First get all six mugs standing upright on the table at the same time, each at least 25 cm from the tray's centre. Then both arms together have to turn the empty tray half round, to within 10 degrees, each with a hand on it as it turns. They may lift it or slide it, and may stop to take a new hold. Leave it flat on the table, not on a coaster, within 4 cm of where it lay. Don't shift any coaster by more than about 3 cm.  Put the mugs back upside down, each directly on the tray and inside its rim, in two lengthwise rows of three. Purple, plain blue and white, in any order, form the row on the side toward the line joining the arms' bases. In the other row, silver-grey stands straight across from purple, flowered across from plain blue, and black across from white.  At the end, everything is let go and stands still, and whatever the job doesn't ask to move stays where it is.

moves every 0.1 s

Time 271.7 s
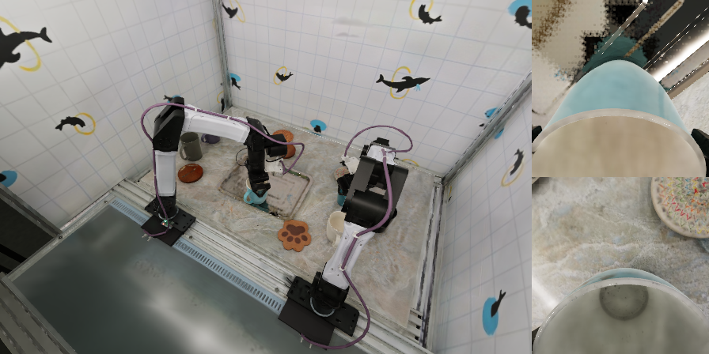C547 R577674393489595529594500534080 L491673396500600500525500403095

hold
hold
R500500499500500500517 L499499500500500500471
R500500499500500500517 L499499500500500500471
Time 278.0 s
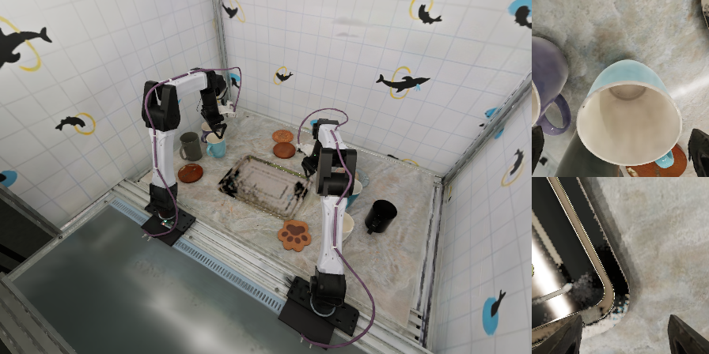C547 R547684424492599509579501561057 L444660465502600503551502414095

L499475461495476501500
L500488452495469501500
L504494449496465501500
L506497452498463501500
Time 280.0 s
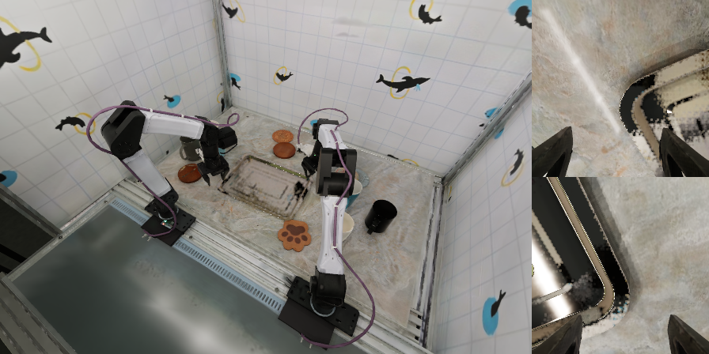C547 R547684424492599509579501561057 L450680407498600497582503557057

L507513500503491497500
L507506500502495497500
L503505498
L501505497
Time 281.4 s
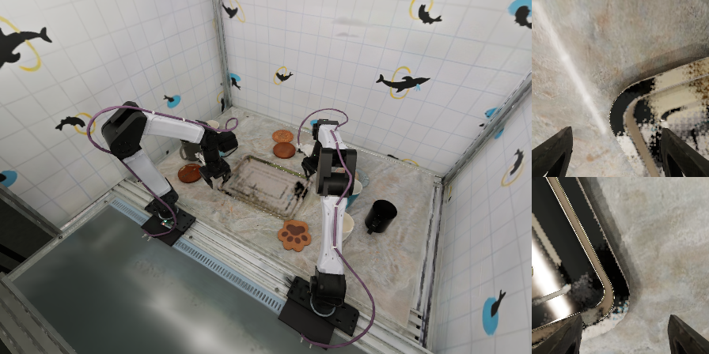C547 R547685424492599509579501561057 L451684407501600500578500562057

R493521501 L504522499500499501500
R495523502 L504524501
R498516504 L505515503
R500509505 L505507504
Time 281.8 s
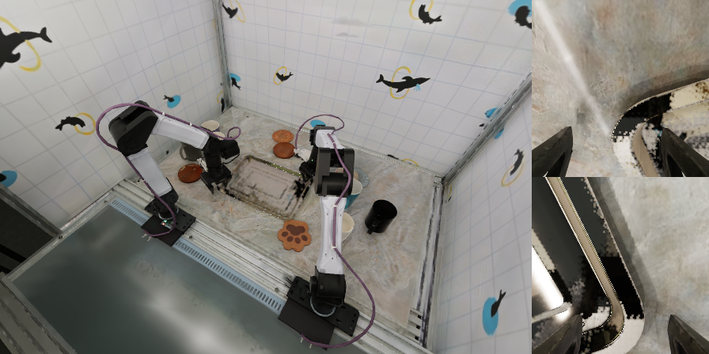C547 R546691423492599509578501562057 L452690406499600498578502563057

R500505505 L505501504
R500504503 L503501502
R500505501
R500505500
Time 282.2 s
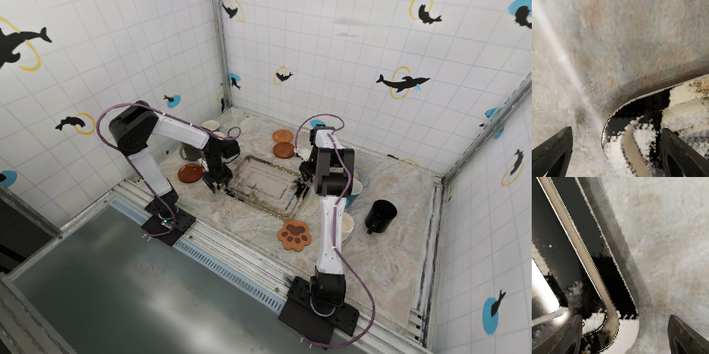C547 R546690424492599510578500562057 L453690407500600500578500563057

R500505500
R500505499
R500504499
R500504499
R500504499
R500504500
R500504500
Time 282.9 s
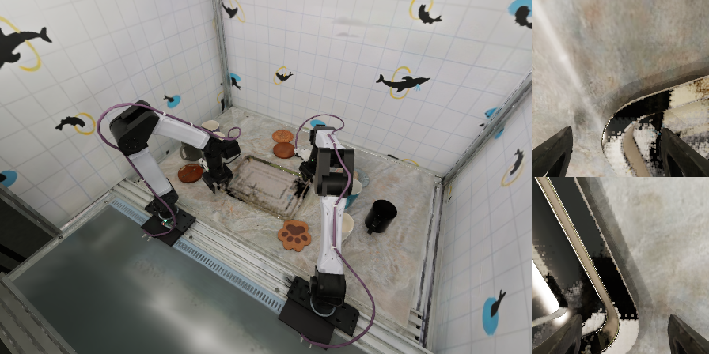C547 R546691424492599510578500562057 L453691407500600499578500563057

R500503500
hold
hold
hold
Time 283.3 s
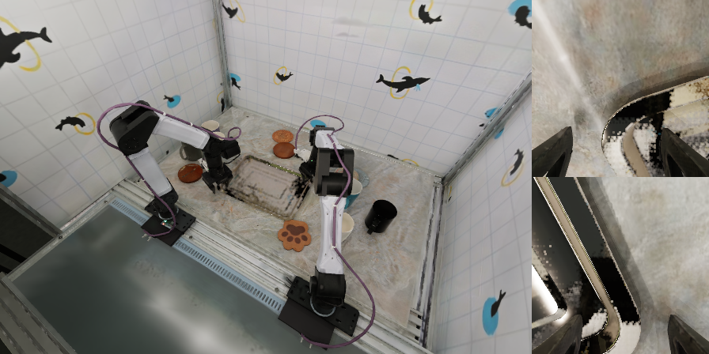C547 R546692424492599509579501562057 L453691407500600499578500563057

R500500501500500500460 L500499500500500500460
R500500501500500500460 L500499500500500500460
R501500501500500499463 L500500500500500500463
R503500501500500498481 L499500500500500500482
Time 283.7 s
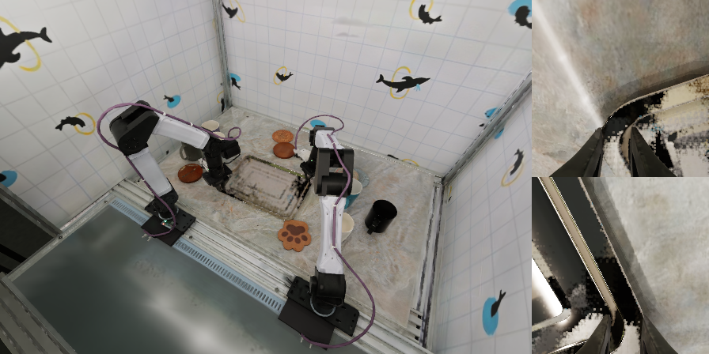C547 R545691424491599509579502562020 L453691407501600499578500563017

R503500501500500498481 L499499500500500500484
R503500501500500498481 L499500500500500500484
R503500501 L499500500500500500484
R502500500
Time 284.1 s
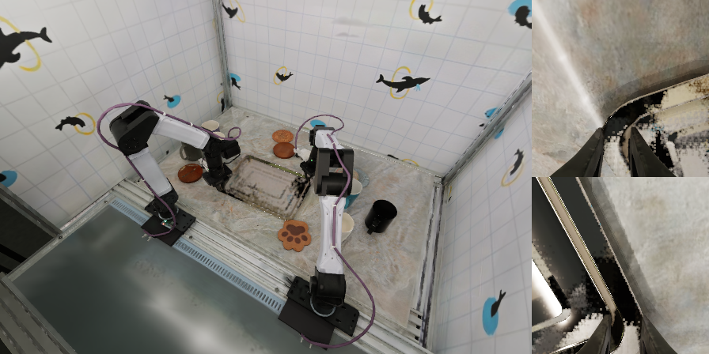C547 R545691424491599510579502562019 L453691407501600499578500563017

hold
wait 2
L499500500500500500514
L499500500500500500509
L499500500500500500507
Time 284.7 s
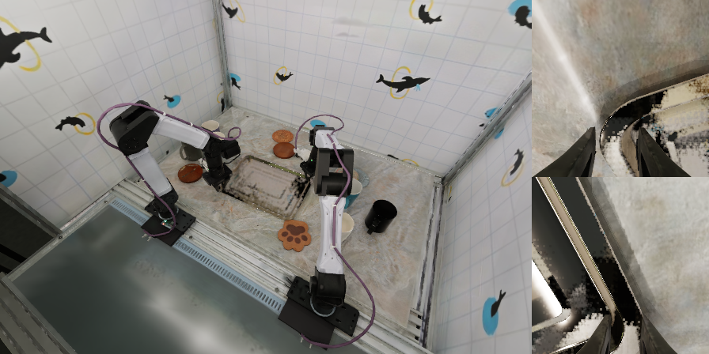C547 R545691424491599510579502562019 L453691407501600499578500563026

hold
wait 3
L499501499
L499503499
L500502500
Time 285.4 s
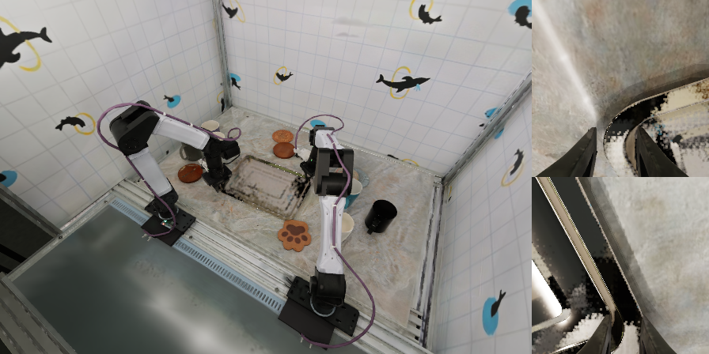C547 R545691424491599510579501562019 L452691406500600499578500563026

L501501501
L501501501500500500475
L501501501500500500475
L499501500500500501483
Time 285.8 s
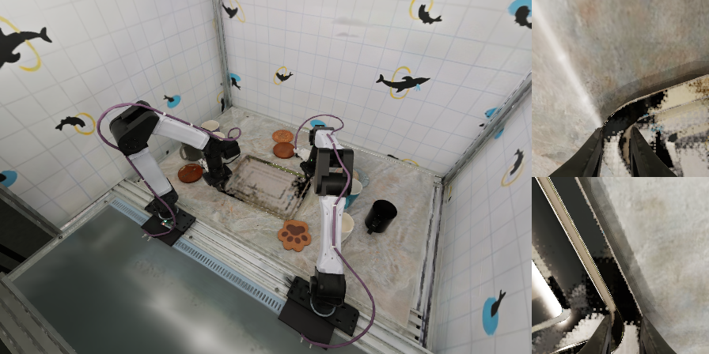C547 R545691424491599510579501562019 L453691407501600499578499563018

L499501500500500501483
L499501500500500501483
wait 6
R501493500 L499493500
R501485500 L499486500
R501476500 L499477500
R501467500 L499468500
R500465498 L497464501500501501490
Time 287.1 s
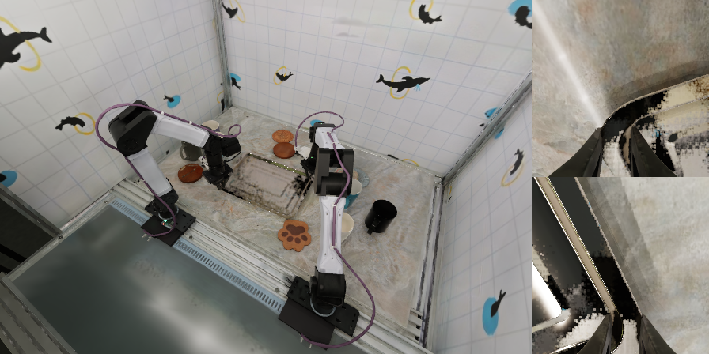C547 R546687424493599509579500561018 L454687407501600499578499563018

R499468495501502502490 L495466502500502501490
R498474489501505503490 L494472505500505501490
R499473486502507502490 L494476510501508500490
R499473479503512502490 L494480517501512499490
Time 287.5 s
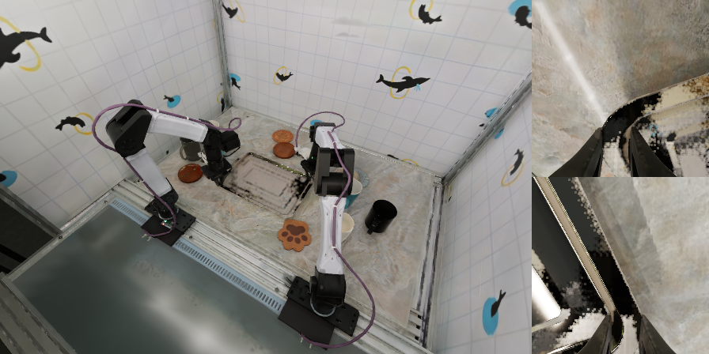C547 R545687420493600504582503558018 L453683408500600497581502559017

R500471477506515501490 L495483522502515499490
R499471472507518500490 L497485529503519499490
R498473469507521500490 L499488534503522499490
R494475466507524500490 L501490539503525499490
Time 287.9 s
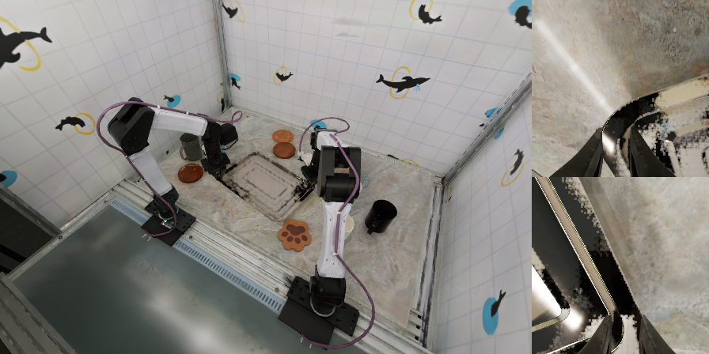C547 R545685407494600505591504540018 L452681414501600497591501542016

R491476464507525499490 L503490542503527499490
R487476463508526499490 L506490543503528499490
R485477463508527499490 L509490543504528499490
R481479463507527499490 L512490541504528500490
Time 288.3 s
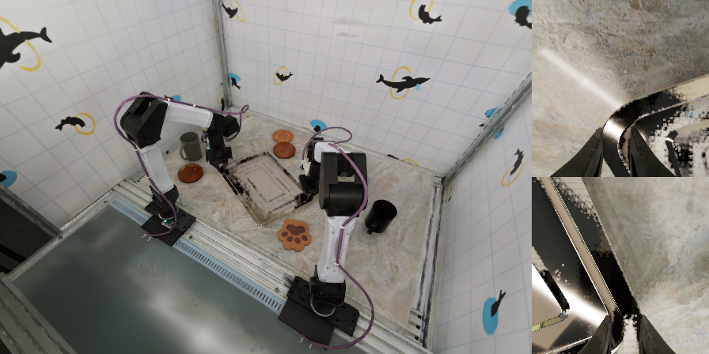C547 R541683392498600507599501514018 L454681426501600496599499515016

R478481464507527499490 L513490539504528500490
R474482465506528499490 L516490538503528500490
R471483465506528500490 L517490536503528500490
R468484467506528500490 L520490534503528500490
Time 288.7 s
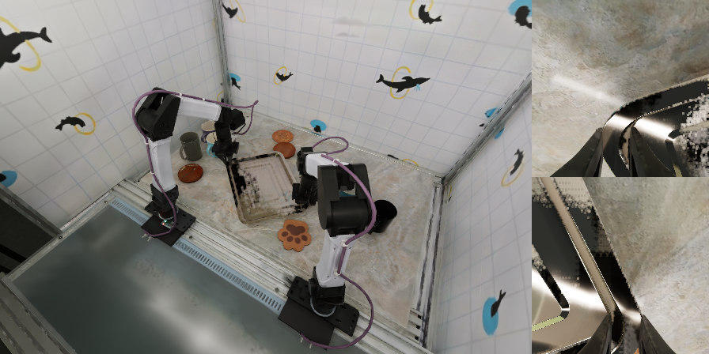C547 R534682379502600508599499485018 L460681436502600497599498486017

R466486467506528500490 L522490531503528501490
R463487468505528500490 L524491527503528501490
R462488469504528501490 L527491524503528501490
R461488469503528501490 L529492521502527501490
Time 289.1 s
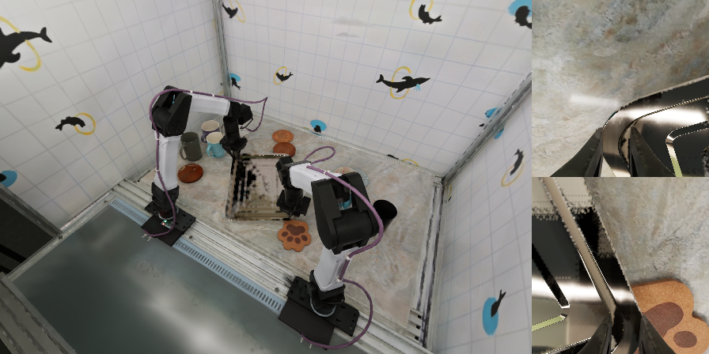C547 R524682370507599510592497462018 L466681444502600497593497462017

R460488468503529502490 L533492517502528501490
R458488469502529502490 L535492513502528501490
R456488470501530503490 L537492509502528501490
R457488474501529503490 L537492506502527501490
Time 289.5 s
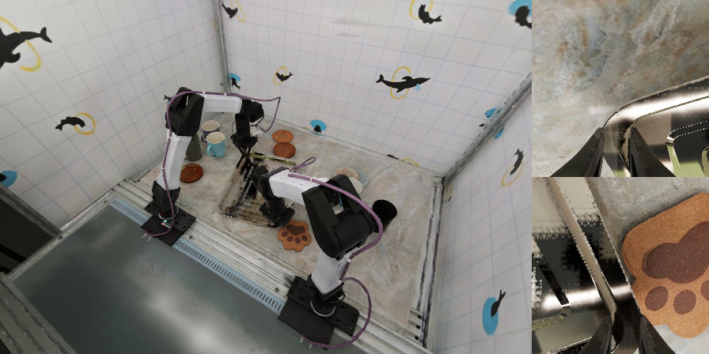C547 R509682360512599511576498435018 L478681449501600496576497435017

R458488478500528503490 L536492504503526501490
R461489484499525503490 L532492503503524500490
R465490487498523503490 L530492502503521500490
R471490490498519504490 L525492501503518500490
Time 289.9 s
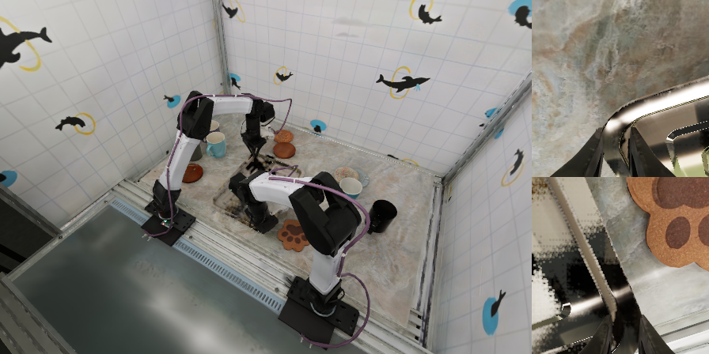C547 R498681356514599510559499419018 L487681449500600496559497420017

R476490491498517504490 L522492500503515500490
R482492492498513503490 L516495500503512500490
R486494494497510503490 L513497500503509500490
R491500495497507503490 L509504501502506500490
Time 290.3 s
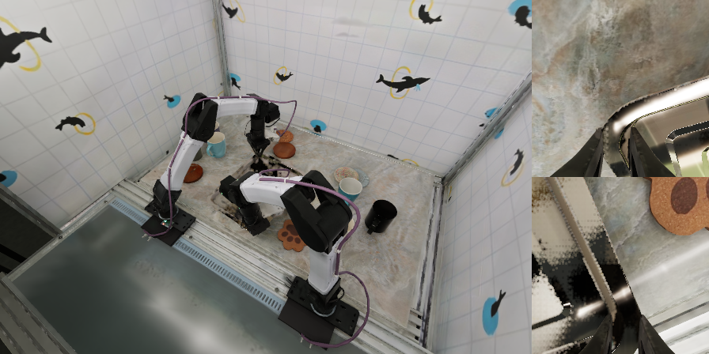C547 R493682355515598509551501414017 L491681449500600497552497415017

R494505496497505503490 L507509502503505499490
R496511496497504503490 L506514502503504499490
R497516495497504503490 L506519501503503499490
R497517496497504503490 L506519501502503500490
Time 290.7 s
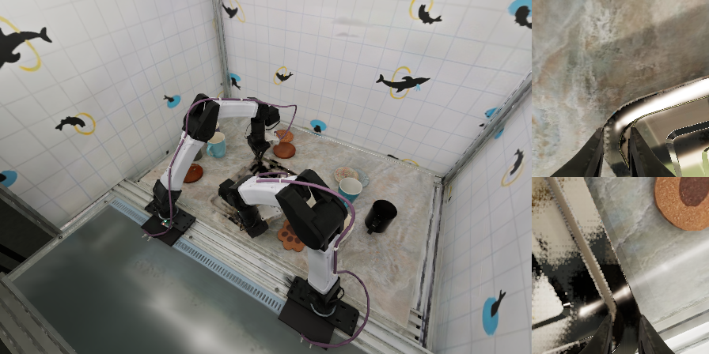C547 R492686355515598509550500414017 L491686449500600497551497414016

R498515496497504503490 L506518502502503500490
R498511496497504503490 L506514501502503500490
R499507495497503503490 L505510501503502499490
R499503495496503503490 L505505501503502499490
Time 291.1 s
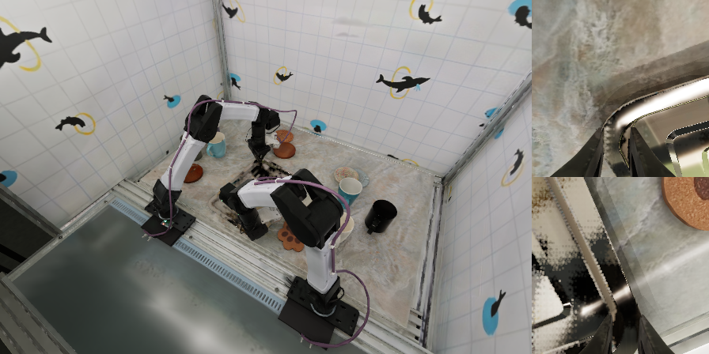C547 R492690355515599509550501413017 L491690449500600496550497414016

R499500495496503503490 L505502501503502499490
R499499495497503503490 L506500501503502499490
R498499495497503503490 L506500501503502499490
R499499495497503503490 L506500501503502499490
R499499495497503503490 L505500501502502499490
R498499495497502502490 L505500501502502499490
R499499495497502502490 L505500501502502499490
R499498495497502502490 L505500502502502499490
R499498495497502502490 L505500501502502499490
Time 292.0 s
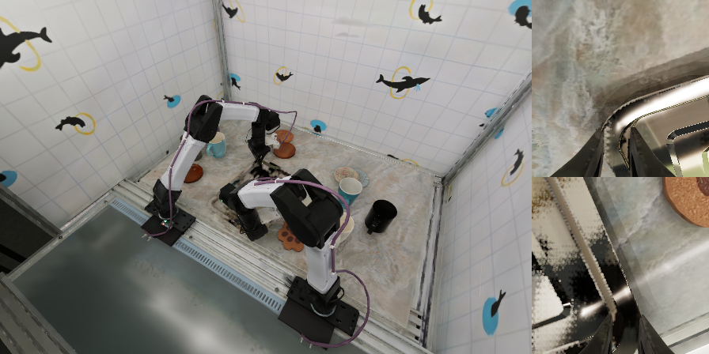C547 R492691355514599509549501413017 L491691449499600497550498413016

R500498495497502501490 L505500502502502499490
R500498496498501501490 L505500502
R501498497 L504500502
R501498497 L503500503
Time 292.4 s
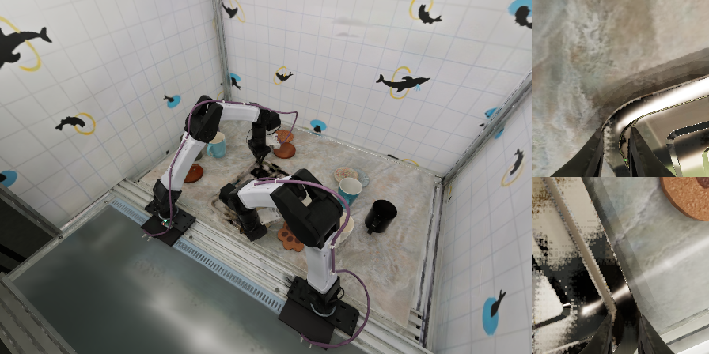C547 R491691354513599508548501412017 L492691449499600497549498413016

R502498498 L503500503
R502498498 L502500502
R502498498 L502500502
R502498498 L502500502
R502498498 L502500502
R502498498 L502500502
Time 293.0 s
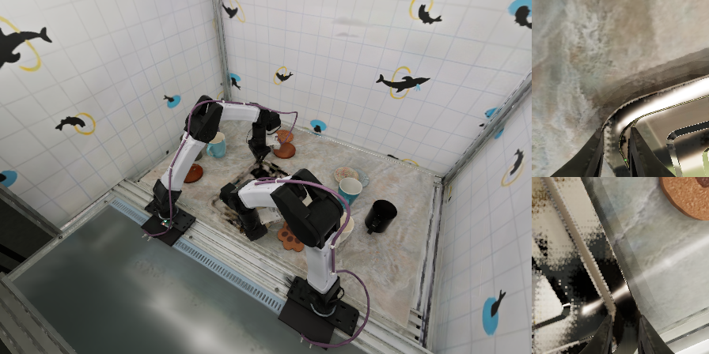C547 R491691354512599508548501412017 L492691449499600497549498413016

R502499498 L502500502
R501499498 L501500503
L500500503
L500500503
R501500499499499499540 L500500503501500500540
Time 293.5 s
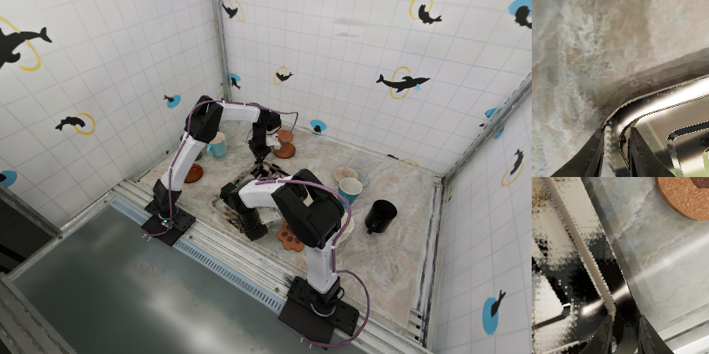C547 R492690354512599507547500412022 L492691449499600498548498413021

R501500499499500499540 L500500503501500500540
R500500501500499499529 L500500502500500499530
R496500507503499501500 L498500497497499500500
R494501509504499502500 L497500495496499500500
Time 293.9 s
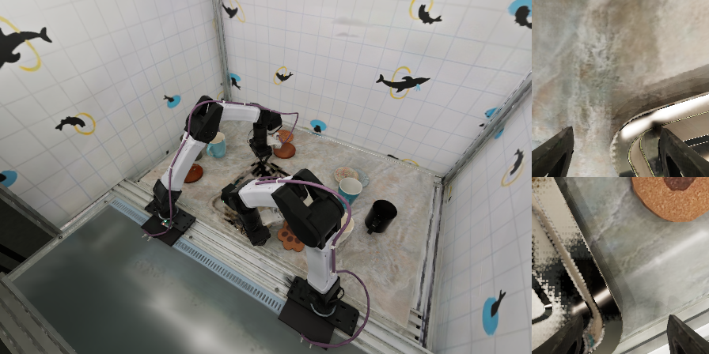C547 R493690351514599503547495412056 L493691451500600502547502412056

R494501509504499502500 L497500495496499500500
R494501508504500502500 L497500495496499500500
R494492508504500502500 L497492495497499501500
R495484507503500502500 L498483494497499501500
R496474506503500501500 L499473496
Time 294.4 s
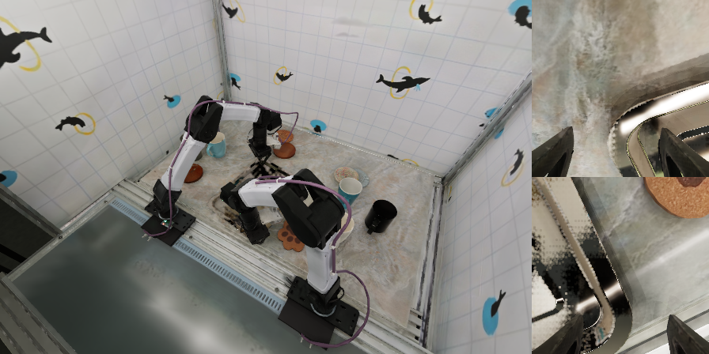C547 R492688353512599505547499412056 L492690450498600500547501412056

R499466504 L501464498
R512466509499495499500 L493463488499494498500
R523469516496490497500 L482464476499489499500
R538481530494482497500 L468469459499481499500
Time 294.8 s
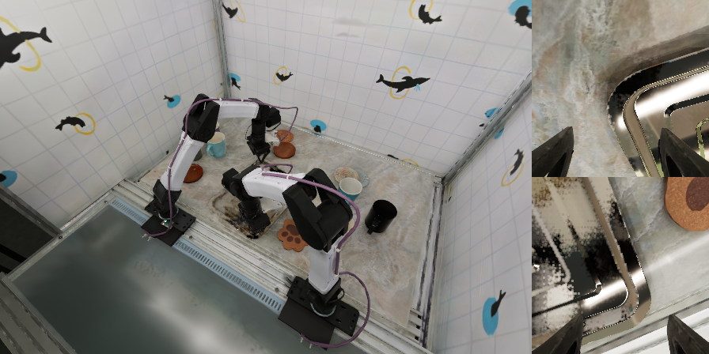C547 R493679360509599508551502414056 L488684446496600498551500414056

R545490538492475497500 L461471450501474497500
R548498542491469498500 L462477446503470495500
R545503544490466499500 L468483449505468493500
R541508544489463500500 L471488453506467493500
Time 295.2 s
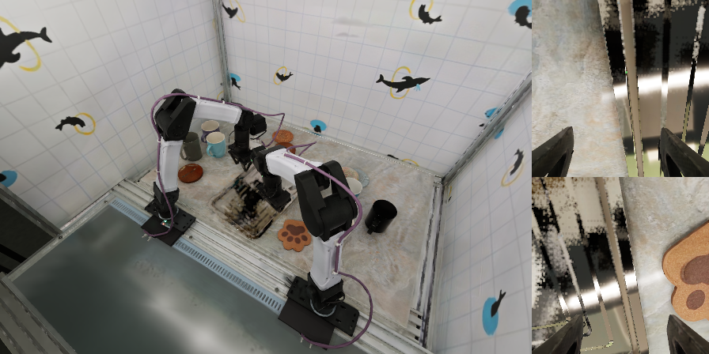C547 R510675377509599507568499426056 L472680426493600496571502429056

R539510544489462501500 L471490454505466493500
R539509544490462502500 L470491453505466493500
R539509544491462503500 L468492452505465493500
R539509544491462504500 L467493451505465493500
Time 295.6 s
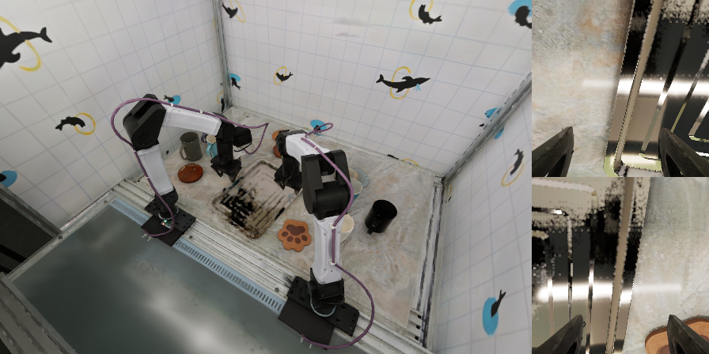C547 R524675395506600505587497451056 L458679409494600497588504453056

R538510543492463504500 L466494450504465494500
R536512542492463505500 L466495451503465495500
R535513540493464505500 L464497451502465496500
R522524524493472504500 L472508464500472497500
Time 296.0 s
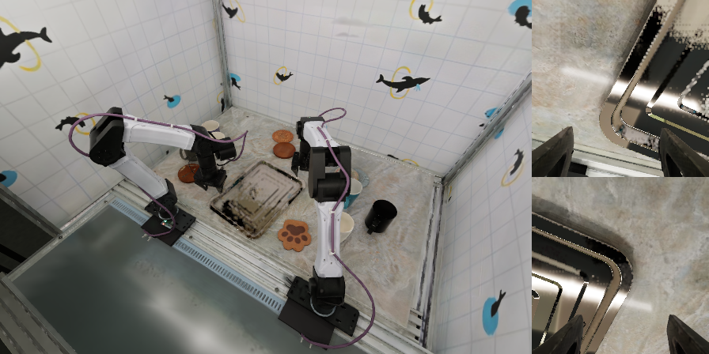C547 R537675412504600505597497476056 L449679395499600501597501475056

R509535507493480504500 L480520477499478499500
R498533493492488503500 L490518490499485500500
R492527494493492503500 L500509497500491498500
R492522496495496503500 L507501500501494496500
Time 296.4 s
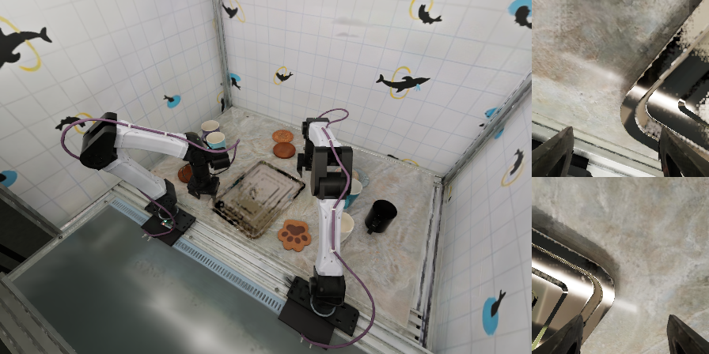C547 R542679414503600503600497491056 L443684389497600499600503491056

R492521496495497503500 L506500500501496496500
R492520497495498503500 L505500500501497497500
R492520497495499503500 L504500500501497497500
R493517497496499502500 L503499500501498497500
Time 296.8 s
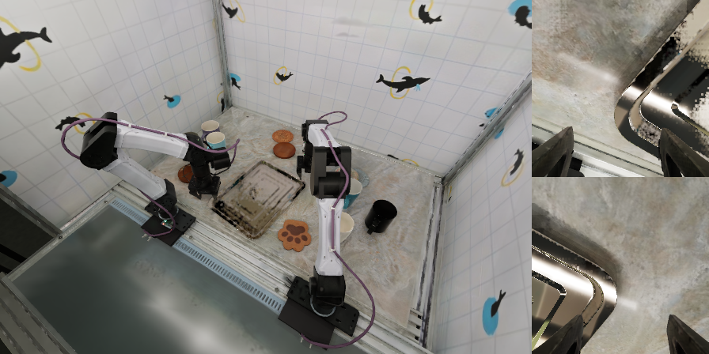C547 R542682414502600500600498492056 L444684389499600500600501493056

R495509498
R496502500
R498500500
hold
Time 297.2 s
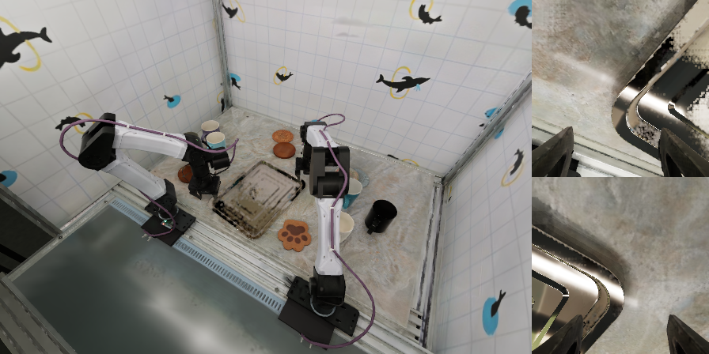C547 R540684413501600498600499493056 L445683389500600500600500494056

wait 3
R500499502
hold
hold
R497507502 L502509500
R492515503501499500500 L504517500500499500500
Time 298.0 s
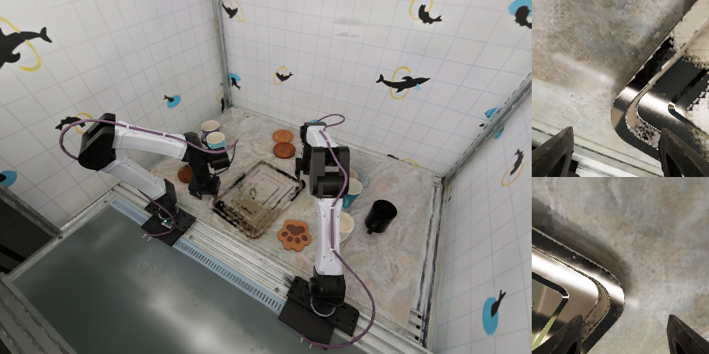C547 R540685413501600499600499493056 L445685389501600500600499494056

R493522502 L504522500
R495525502 L505524501
R498518504 L506516502
R501512504 L506508503
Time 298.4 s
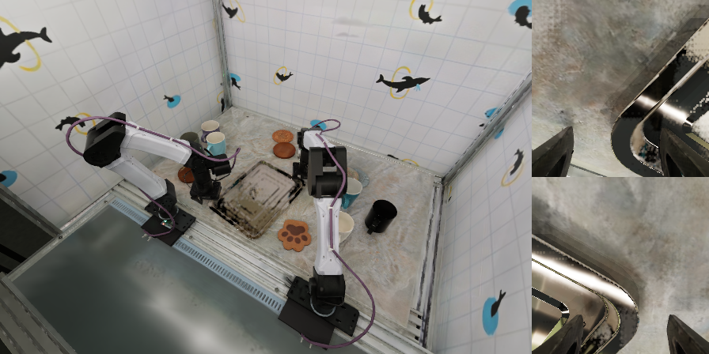C547 R538690413501600499600499495056 L445691389500600500600500494056

R501507503 L506503503
R501505502 L503502501
R501504500 L501502501
R501504500
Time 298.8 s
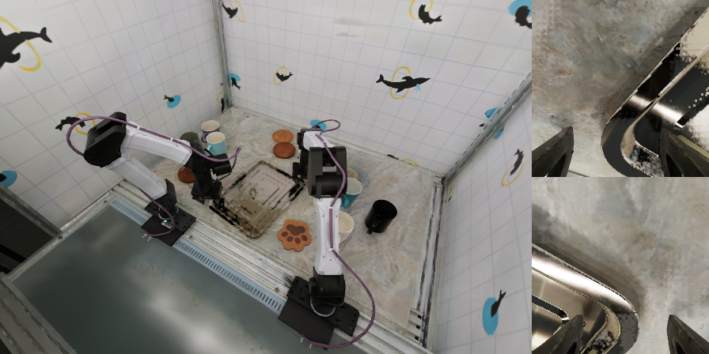C547 R538690414501600500600499495056 L446691389501600501600499495056

R501504500
R501504500
R500502500
hold
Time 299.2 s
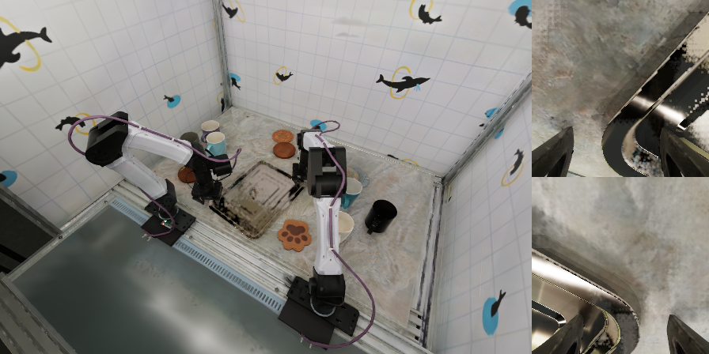C547 R538691414501600499600499495056 L446691389501600500600499495056

hold
R500500500500500500460 L500499500500500500460
R500500500500501500460 L500500500500500500460
R501500500500501500464 L500499500500500500464
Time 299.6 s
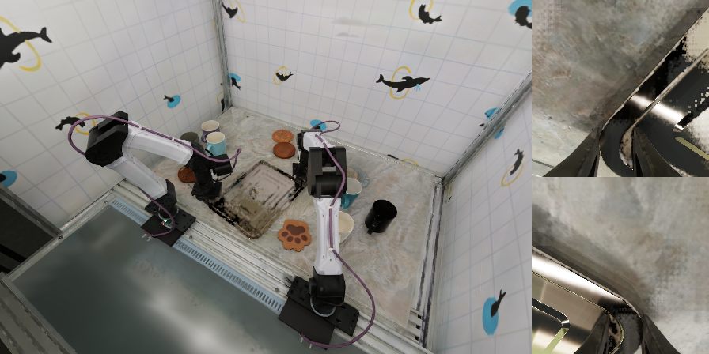C547 R538691414499600499600501495022 L446691389501600500600499495021

R502500500500501499479 L499499500499500501480
R502499500500500499480 L499500500499500501480
R502499500500500499480 L500500500500500501480
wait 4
R501492500 L500492500
R501485500 L500484500
R501475500 L500475500
